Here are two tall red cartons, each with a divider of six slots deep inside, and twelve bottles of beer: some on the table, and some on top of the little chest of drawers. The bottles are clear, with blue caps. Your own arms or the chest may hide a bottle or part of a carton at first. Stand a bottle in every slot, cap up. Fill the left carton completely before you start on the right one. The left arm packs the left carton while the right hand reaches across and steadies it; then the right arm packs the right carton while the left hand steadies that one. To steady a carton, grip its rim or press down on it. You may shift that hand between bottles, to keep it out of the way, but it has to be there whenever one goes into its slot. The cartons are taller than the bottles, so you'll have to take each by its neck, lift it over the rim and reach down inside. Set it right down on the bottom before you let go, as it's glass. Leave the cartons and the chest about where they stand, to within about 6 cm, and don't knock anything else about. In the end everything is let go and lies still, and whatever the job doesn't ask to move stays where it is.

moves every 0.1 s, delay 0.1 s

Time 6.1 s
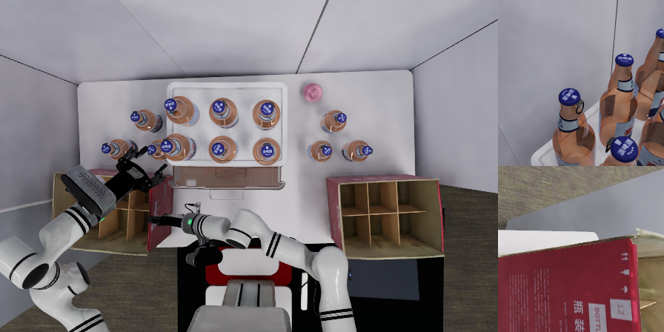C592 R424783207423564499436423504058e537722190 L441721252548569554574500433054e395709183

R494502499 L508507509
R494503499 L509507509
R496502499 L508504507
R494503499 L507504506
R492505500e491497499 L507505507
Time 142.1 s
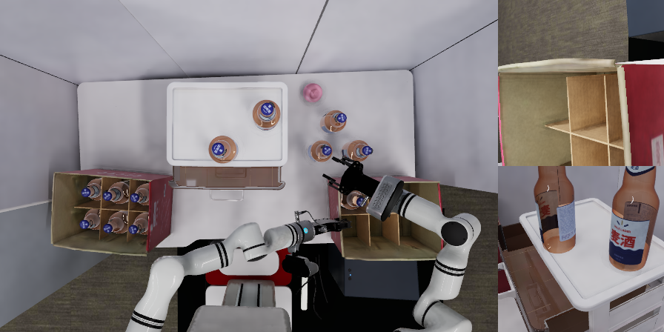C592 R538754248431562537546499589045e596715167 L560788205576564507436577496019e448716188

R422438520504496500500e485456534
R426441511503497501500e483455529
R432446503502498502500e482456523
R440452498e483459517
R450460494501499502500e484463512
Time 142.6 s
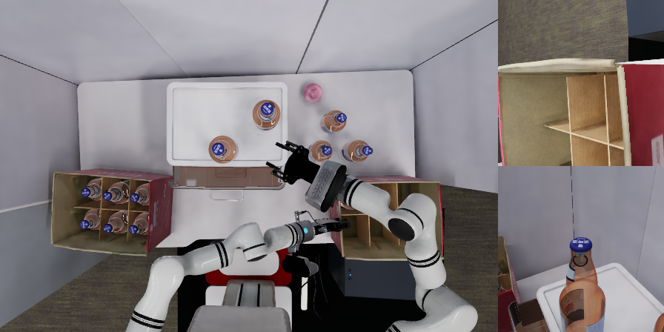C592 R502728252428560535543499590045e589695180 L560788205576564507436577496019e448716188

R461467493500500502500e487470507
R473476494e490478504
R484485497e494486502
R494494499e498494500
hold
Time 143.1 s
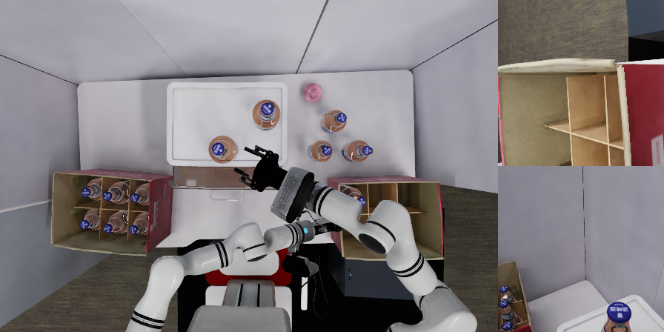C592 R490718250427559535543500590045e584685183 L560788205576564507436577496019e448716188

hold
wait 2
R495503503500501501509
R490506505500500501509
R487508505500499500506
R487507506
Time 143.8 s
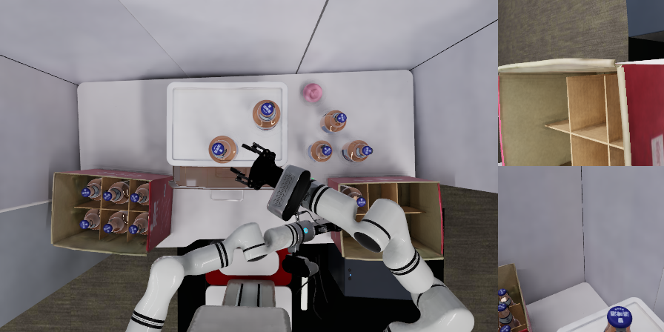C592 R487719251427559535543500590053e582685184 L560788205576564507436577496019e448716188

R487507505
R487508505
R487508506
R488507506
R491505504
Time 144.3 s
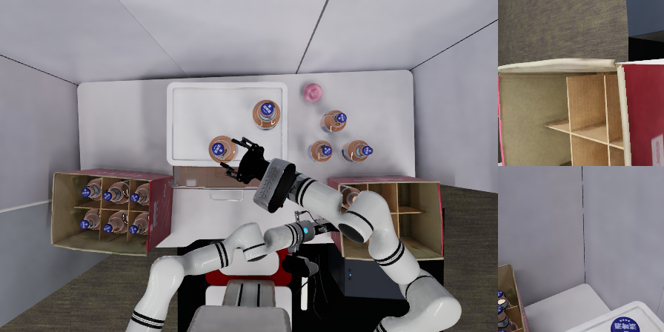C592 R481723254427559535543500590053e577687188 L560788205576564507436577496019e448716188

R491505503
R491506504
R490506504
R491505504
R492504503
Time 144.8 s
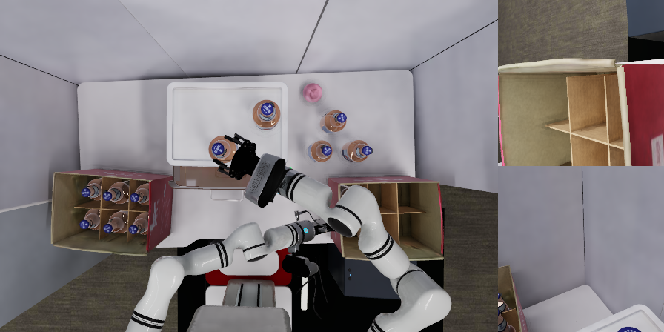C592 R477725256427558535543500590053e574688190 L560788205576564507436577496019e448716188

R494504503
R495504503500500500487
R495504502500500500487
R496503501500500500491
R497501501500500500460
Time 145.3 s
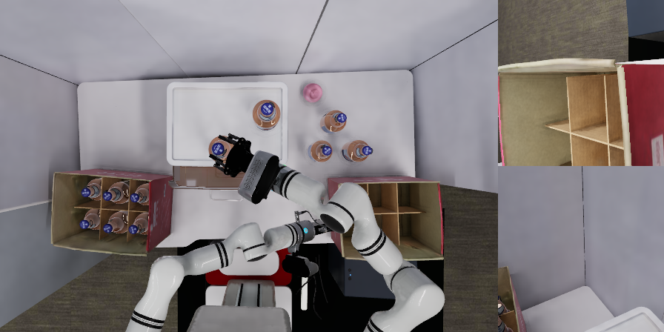C592 R475727257427558535543500590041e572689191 L560788205576564507436577496019e448716188

R499501501500500500460
R500501500500500500472
R500501500500500500474
R500501500500500500474
R500501501500500500474
R500495500
R500489500
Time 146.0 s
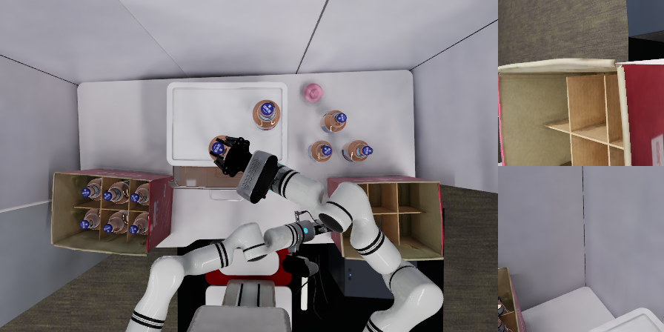C592 R474727257427559535543500590027e571689191 L560788205576564507436577496019e448716188

R500483500
R499480501
R496482502
R496485502501501503490
R496488502
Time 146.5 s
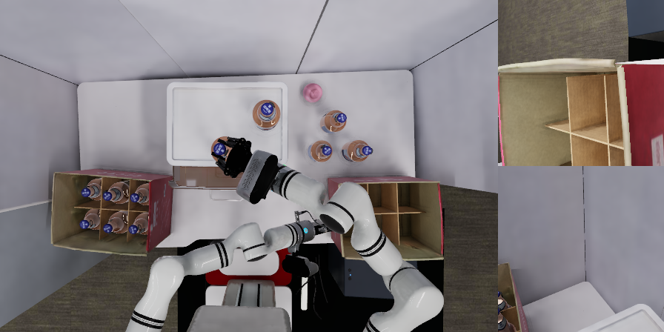C592 R476725257428561534544501590027e570687191 L560788205576564507436577496019e448716188

R496488502502500502490
R496488502502500502490
R496488502502500502490
R497490502
R497493501
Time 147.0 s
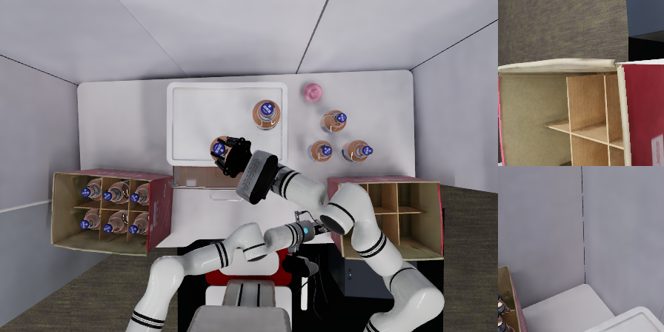C592 R475723257428560535544500590027e570686191 L560788205576564507436577496019e448716188

R498497501
hold
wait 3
R501499500e501502500
R505500499499500501490e504504499
R513502498e508508498
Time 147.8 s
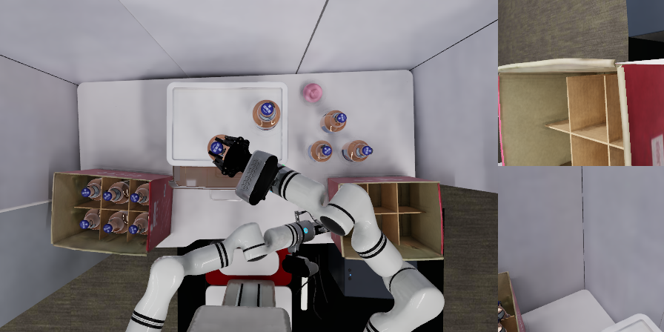C592 R474720257427558536544500590027e571688190 L560788205576564507436577496019e448716188

R521504498498500501490e512512496
R527503499498500502490e515515494
R534503498497501502490e518518492
R542504498497502502490e521520490
R548505498498503502490e523522487
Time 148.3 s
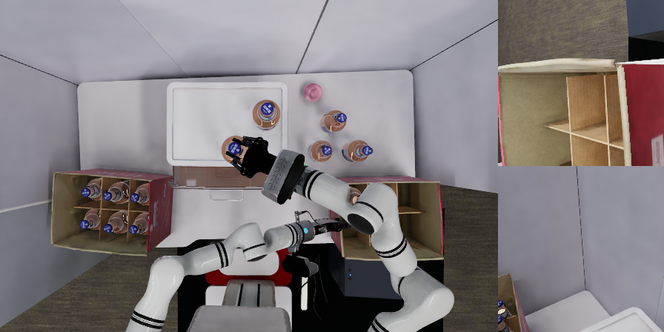C592 R488719257424555535544504590027e578694187 L560788205576564507436577496019e448716188

R555506496498504502490e525523483
R563506494498505502490e525524480
R569507493499506501490e525524477
R574510490499507500490e524523474
R577512485499508500490e524522471
